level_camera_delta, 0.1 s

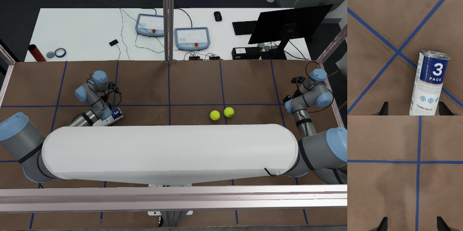R 764 1380 744, -4 100 -7, 100 4 6, 87. L -439 1448 762, -16 98 -11, 66 2 -75, 87. Camera 1575, 1 90 44, 100 -1 0

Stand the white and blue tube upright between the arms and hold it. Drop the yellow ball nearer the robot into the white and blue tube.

L570518473495515501500
